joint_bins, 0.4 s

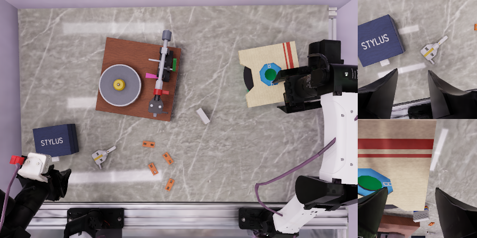R joints -4 132 127 -86 5 77, 435 -311 113, -1 -7 -100, -99 -16 2, 73. L joints 22 55 57 -60 21 27, 215 343 193, 62 -14 -77, -20 -98 1, 46. Camera 359 1 856, 0 1 -100, 0 -100 -1

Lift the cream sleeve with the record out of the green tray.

128 127 118 137 128 127 219 128 128 128 128 128 128 135
